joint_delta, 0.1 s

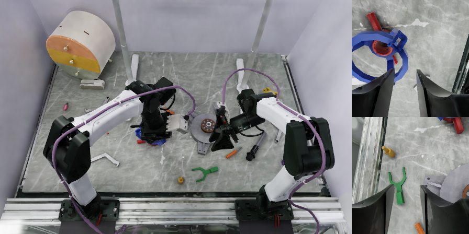R joints 10 96 59 -63 -64 -77, 212 -124 114, -24 87 -42, 93 8 -35, 41. L joints -41 98 82 -68 13 52, 230 91 128, -7 -25 -97, -100 7 5, 35. Camera -175 42 954, 51 -4 -86, -1 -100 4

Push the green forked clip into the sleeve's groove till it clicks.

R495426400499532338501 L500500500500500500501
